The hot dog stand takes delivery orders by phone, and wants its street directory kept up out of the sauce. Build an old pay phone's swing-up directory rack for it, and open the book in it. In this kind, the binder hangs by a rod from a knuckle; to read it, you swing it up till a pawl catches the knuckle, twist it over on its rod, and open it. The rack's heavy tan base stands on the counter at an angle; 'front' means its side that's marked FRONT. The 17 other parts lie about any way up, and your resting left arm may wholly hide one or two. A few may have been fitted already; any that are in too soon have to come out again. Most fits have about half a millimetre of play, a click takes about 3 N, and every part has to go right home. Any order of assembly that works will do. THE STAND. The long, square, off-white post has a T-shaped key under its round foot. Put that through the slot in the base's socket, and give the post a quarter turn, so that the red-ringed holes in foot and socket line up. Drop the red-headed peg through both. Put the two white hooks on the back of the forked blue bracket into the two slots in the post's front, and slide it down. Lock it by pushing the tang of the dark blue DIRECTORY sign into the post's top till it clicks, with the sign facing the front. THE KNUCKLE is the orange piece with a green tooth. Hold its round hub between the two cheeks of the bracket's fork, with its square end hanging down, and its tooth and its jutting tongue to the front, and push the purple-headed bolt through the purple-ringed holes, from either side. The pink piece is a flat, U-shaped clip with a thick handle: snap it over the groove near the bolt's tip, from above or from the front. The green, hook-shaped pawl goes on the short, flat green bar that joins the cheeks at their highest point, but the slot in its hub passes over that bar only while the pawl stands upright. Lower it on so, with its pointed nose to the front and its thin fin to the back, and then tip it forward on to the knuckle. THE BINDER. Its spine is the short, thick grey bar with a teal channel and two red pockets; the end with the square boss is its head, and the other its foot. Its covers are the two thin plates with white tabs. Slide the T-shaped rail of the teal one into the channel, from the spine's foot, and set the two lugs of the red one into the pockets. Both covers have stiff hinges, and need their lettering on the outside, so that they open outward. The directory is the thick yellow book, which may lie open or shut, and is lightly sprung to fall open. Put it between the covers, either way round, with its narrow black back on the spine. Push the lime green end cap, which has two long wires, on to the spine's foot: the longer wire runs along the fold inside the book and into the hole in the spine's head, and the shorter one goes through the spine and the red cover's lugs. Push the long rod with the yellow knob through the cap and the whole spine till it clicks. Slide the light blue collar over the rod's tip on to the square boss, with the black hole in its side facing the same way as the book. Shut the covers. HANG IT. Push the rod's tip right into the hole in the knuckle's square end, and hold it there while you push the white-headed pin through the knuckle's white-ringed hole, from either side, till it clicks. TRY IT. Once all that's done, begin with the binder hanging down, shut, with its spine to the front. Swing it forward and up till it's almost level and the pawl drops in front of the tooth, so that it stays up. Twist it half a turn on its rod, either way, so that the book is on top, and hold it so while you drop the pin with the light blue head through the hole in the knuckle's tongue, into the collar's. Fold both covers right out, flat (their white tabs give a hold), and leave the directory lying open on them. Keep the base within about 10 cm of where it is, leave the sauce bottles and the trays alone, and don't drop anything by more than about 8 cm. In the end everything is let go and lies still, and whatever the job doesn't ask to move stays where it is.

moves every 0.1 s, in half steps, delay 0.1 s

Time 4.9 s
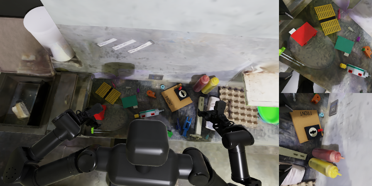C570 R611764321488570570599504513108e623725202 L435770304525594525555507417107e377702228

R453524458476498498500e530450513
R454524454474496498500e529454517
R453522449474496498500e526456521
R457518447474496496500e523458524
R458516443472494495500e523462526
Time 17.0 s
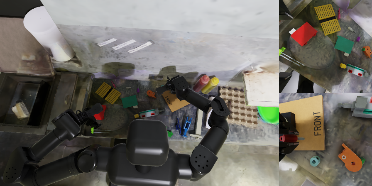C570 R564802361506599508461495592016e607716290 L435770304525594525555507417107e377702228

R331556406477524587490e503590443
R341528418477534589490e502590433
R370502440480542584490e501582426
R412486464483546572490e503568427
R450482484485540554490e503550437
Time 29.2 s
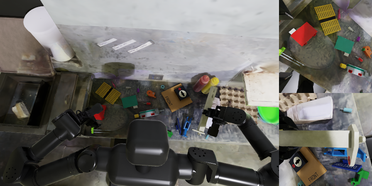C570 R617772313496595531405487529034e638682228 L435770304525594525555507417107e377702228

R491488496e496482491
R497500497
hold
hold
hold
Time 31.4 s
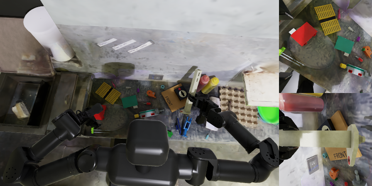C570 R594773347472564571405473487034e638697237 L435770304525594525555507417107e377702228

R421486561538476513490e487582520
R429486549539478516490e481588510
R450492529534484512490e480578497
R474500512519492507490e485552492
R491502504507498504490e493522496
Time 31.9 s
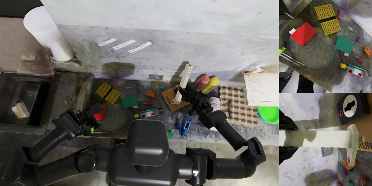C570 R578769359453536580412473461034e635714240 L435770304525594525555507417107e377702228

hold
hold
hold
hold
R508494510506502501490e498508500
R529488532523504499490e488532497
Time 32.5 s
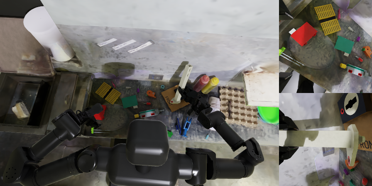C570 R578769360452534581413473459034e634717240 L435770304525594525555507417107e377702228

R554488542542506498490e477558494
R565502528548506495490e466574488
R559522502544504490490e459576482
R542534481534502488490e462566479
R524530477520502493490e473542483
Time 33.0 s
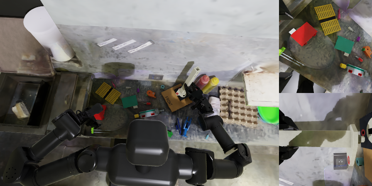C570 R590767365454504589411495455034e628730238 L435770304525594525555507417107e377702228

R511518488507502498490e488518491
R505504497
hold
hold
hold
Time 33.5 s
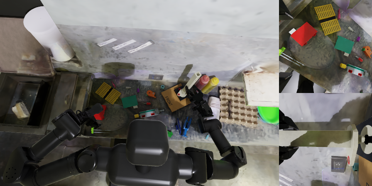C570 R592770363455500589411500455034e624735236 L435770304525594525555507417107e377702228

hold
R500504500
R500508500
R500510502498500500490
R498510501
R500506500
R500506500
R500508500
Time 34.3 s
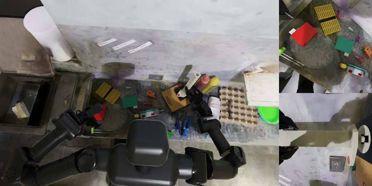C570 R592772363455501589411500455034e624736236 L435770304525594525555507417107e377702228

R498510500
R498510500
R500506502
hold
hold
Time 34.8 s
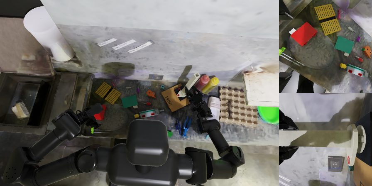C570 R592774363455501589411500455034e623737236 L435770304525594525555507417107e377702228

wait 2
R500504500
R500508500
R500510500
R500506500
R500506500
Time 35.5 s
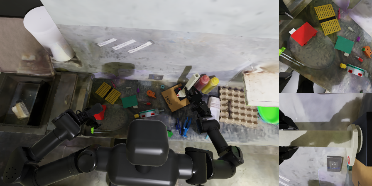C570 R592775363455501589411500455034e622738237 L435770304525594525555507417107e377702228

R500508500
R500510500
R500506500
R500502500500516500490
R502500500500530500490
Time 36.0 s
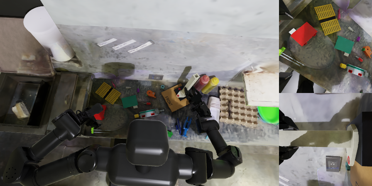C570 R592777363457501590410500457034e621739237 L435770304525594525555507417107e377702228

R500502498498534500490
R502502500498536500490
R502502500500536500490
R502502500500534502490
R502500500500534502490
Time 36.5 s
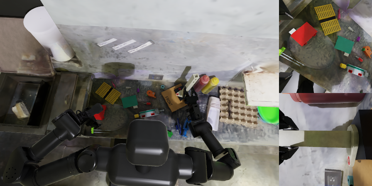C570 R592777364487501599401501487034e619742233 L435770304525594525555507417107e377702228

R502500500500536502490
R500500498500536500490
R500500500500536500490
R500502500500534500490
R500500500500534502490
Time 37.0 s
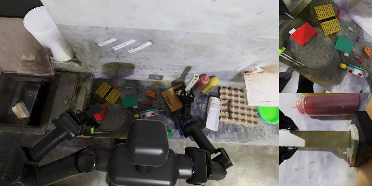C570 R593777364520500598402500520034e612749233 L435770304525594525555507417107e377702228

R500500500500534502490
R498500500500534500490
R498500501500536500490
R500500502500536500490
R500500502500534500490
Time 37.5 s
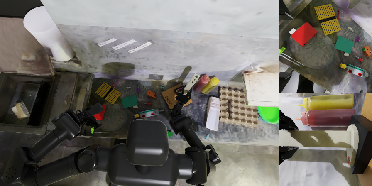C570 R594777363551500586414500551034e600757238 L435770304525594525555507417107e377702228

R500500502500534500490
R498500501500534500490
R498500501500534500490
R500500502500536500490
R500500502500536502490
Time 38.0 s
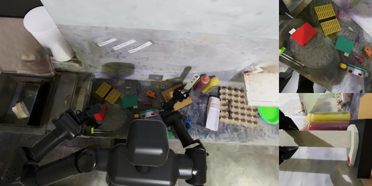C570 R595777363575500566434500575034e586762248 L435770304525594525555507417107e377702228

R500500502500534502490e469492562
R500500502498534500490e473486568
R499500506499520498490
R497500503
hold
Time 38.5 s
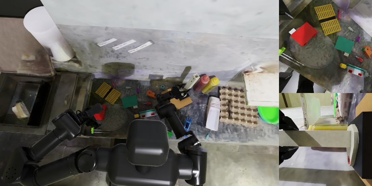C570 R595777363590501544456500590034e577761260 L435770304525594525555507417107e377702228

hold
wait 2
R500500502500498500514
R500500502500498500512
R500500500500500500510
hold
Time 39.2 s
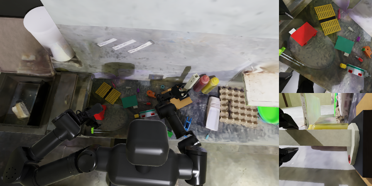C570 R595777363589500545455500589043e577761260 L435770304525594525555507417107e377702228

hold
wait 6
R483500492e500500500
R452500478e499500498
R442500476e499502498
R465498490e500500498
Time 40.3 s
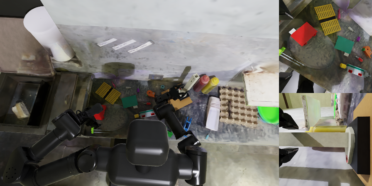C570 R590777360590501544456500590044e577761260 L435770304525594525555507417107e377702228

R492498500
hold
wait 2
Re502500499
R500502502499498504500e504500499
R499508506498496510500e506498499
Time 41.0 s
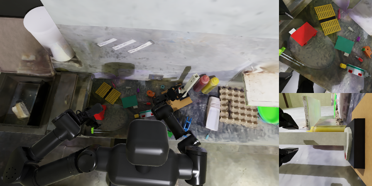C570 R587777359590501544456500590044e577761260 L435770304525594525555507417107e377702228

R500512508499496514500e508498502
R500516510498496516500e511496505
R497518514497494520500e513496505
R494520515496492524500e515494506
R492522515496492526500e517494506
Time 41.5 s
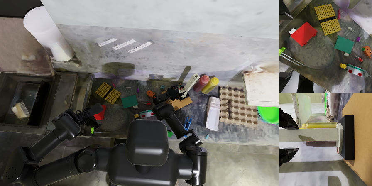C570 R587782361586516548452495588044e579760260 L435770304525594525555507417107e377702228

R490526516495492528500e519492507
R486526515496492532500e519492507
R482526514496492534500e521490507
R476526513494490535500e523490508
R472526514493490537500e525488508
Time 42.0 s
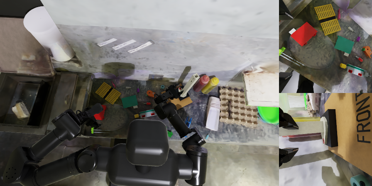C570 R583790365575542552449485585044e584758262 L435770304525594525555507417107e377702228

R469524511493490537500e525488508
R463524508493490539500e525488508
R458522502492490541500e527486507
R455518497490492541500e527486507
R452514495491492539500e525484508
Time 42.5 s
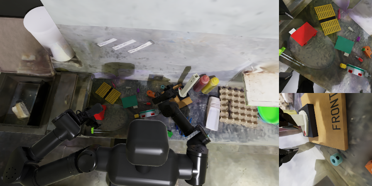C570 R573797366549569553450473582044e591755264 L435770304525594525555507417107e377702228

R447512491490492541500e527484507
R446510485488492540500e527484507
R446506483486494540500e525484506
R445502479487494538500e525484506
R446498475487496536500e526482504
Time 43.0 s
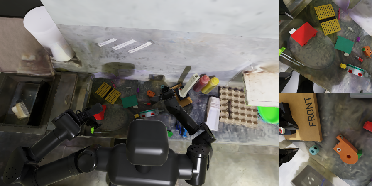C570 R559801362516588545457465583044e597751265 L435770304525594525555507417107e377702228

R448496469483496535500e524482504
R450494467484496533500e524484504
R452490468484498533500e522484503
R455490464482498531500e522484501
R459486465483498527500e520484503
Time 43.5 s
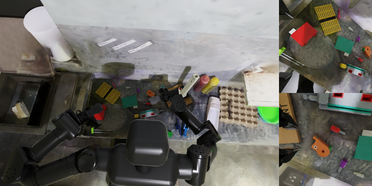C570 R546800353486594531466466588044e603747266 L435770304525594525555507417107e377702228

R461486464484498525500e518484500
R463486464486500523500e518486500
R469486466487500521500e516486500
R473486469486498517500e514488501
R477486474488500514500e510490500
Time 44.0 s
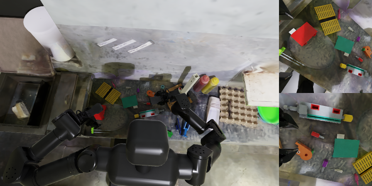C570 R536797344466592517472473592044e607743266 L435770304525594525555507417107e377702228

R481488477491500512500e510492500
R484490480491500510500e509494498
R489492485494500507500e506496499
R492494492497500505500e504496501
R497498495e502498500
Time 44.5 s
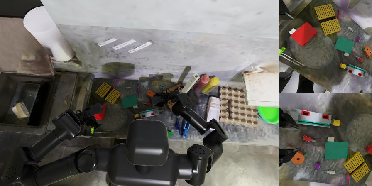C570 R532795339458590510475477594044e609742266 L435770304525594525555507417107e377702228

hold
hold
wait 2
R497506497497500503500e500500500
R492524492491500510500e500500500
R489546487483504519500e500502498
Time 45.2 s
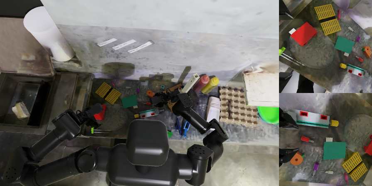C570 R531795339455589509475478594044e610741266 L435770304525594525555507417107e377702228

R487558485477510525500e499502496
R490560489476518531500e501502496
R494556499477526536500e501504494
R506546510479530534500e502504492
R514536518484532531500e501502494
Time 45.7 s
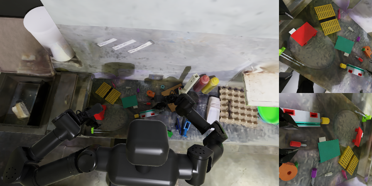C570 R528807338432573502494491599044e610742265 L435770304525594525555507417107e377702228

R520528521489530522500e501502496
R517520514491520512500e500502498
R507510506497506505500e498502500
R502504500
hold
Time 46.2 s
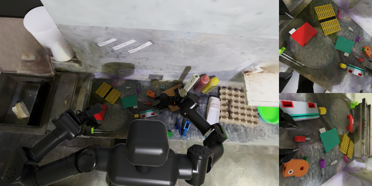C570 R531812342423563510513499599044e610742265 L435770304525594525555507417107e377702228

hold
hold
R488508499500500500493
R479516501500500498493
R475520500500500500495
R487512501
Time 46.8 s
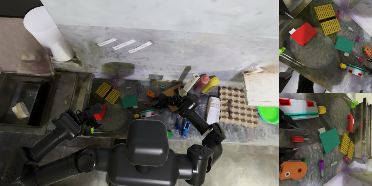C570 R528814342423563510512499599039e608743265 L435770304525594525555507417107e377702228

R489512503
R483516502
R477516503
R479516503
R489510503500502498462
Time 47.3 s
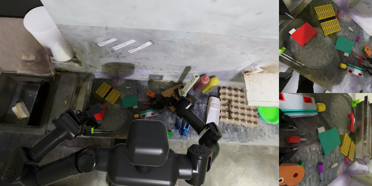C570 R524817342423563510512499599038e604746267 L435770304525594525555507417107e377702228

R496504501500502498462
R500500500500500500475
R502500500500500500486
R502500500500500500486
R500500500500500500486
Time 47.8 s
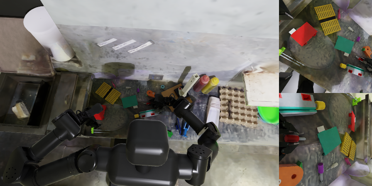C570 R523818342423563511513499599016e603746267 L435770304525594525555507417107e377702228

R500488500
R500476500
R500468502
R501466504
R499466504
R499468504
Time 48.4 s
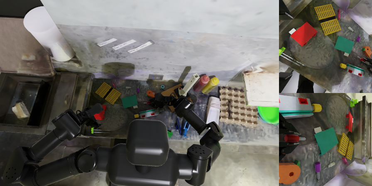C570 R523813342423563511513499599016e606744267 L435770304525594525555507417107e377702228

R500468502
R501468502
R500468502
R499466504
R499466504
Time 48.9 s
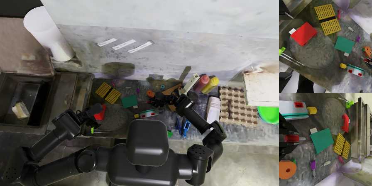C570 R523805342423563511513499599016e609742266 L435770304525594525555507417107e377702228

R499468504
R500480502
R500492502
hold
hold
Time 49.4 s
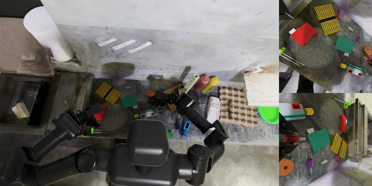C570 R523801342423563511513499599016e610740267 L435770304525594525555507417107e377702228

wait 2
R502502500499496498490e499496506
R502512499499490487490e495490521
R508526500500480473490e491480539
R520532501501472461490e486468556
R546532515502470451490e486452569
R573526530502470441490e482440576
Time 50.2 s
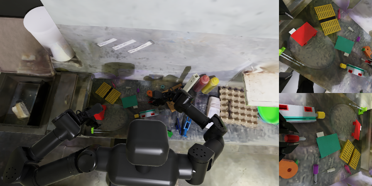C570 R526807341438578499497499600016e608735275 L435770304525594525555507417107e377702228

R603514550506472433490e482430576
R626492565509478430490e481420570
R644468576511486429490e483416562
R643446580512492433490e483420552
R628434574512496441490e484428539
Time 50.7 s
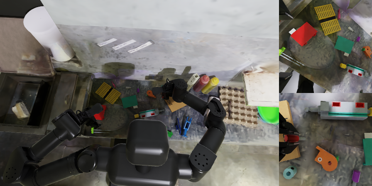C570 R556806354494600495478503598016e604718291 L435770304525594525555507417107e377702228

R603438560511500455490e489442528
R565458538507500473490e492464515
R529482517503500488490e497486505
R505496503
hold
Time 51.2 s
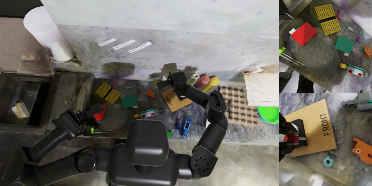C570 R574796365521598501479504598016e602708297 L435770304525594525555507417107e377702228

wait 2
R528512513504500482490e484504508
R577516541516502450490e456510522
R583510547519502445490e449512525
R540502524511500472490e472506512
R511500507504500493490
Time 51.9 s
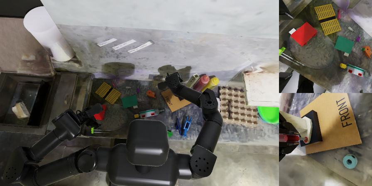C570 R586798371546588510480500598016e596709300 L435770304525594525555507417107e377702228

hold
hold
hold
R502504500500500502490
R502508500499500506490
R500508498499500506490
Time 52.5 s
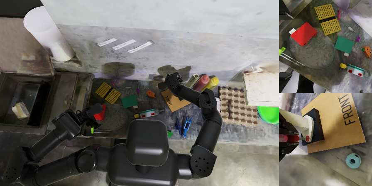C570 R587798372547588511480499598016e595709300 L435770304525594525555507417107e377702228

R502510499
R500512500
R499510498
R499510498
R498510500
